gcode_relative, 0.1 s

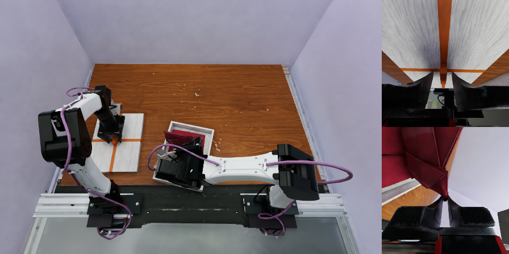R 206 -15 168, 89 1 -46, 44 20 87, 12. L 272 350 33, -2 0 -100, 3 -100 0, 50. Camera -118 20 844, 49 -1 -87, 0 -100 2

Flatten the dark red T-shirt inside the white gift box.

T1 G91 G1 X-9.9 Y1.8 Z-8.4 A0.6 B-0.1 C-0.8 S0.0
T2 G91 G1 X0.0 Y0.0 Z0.0 A0.0 B0.0 C0.0 S50.0
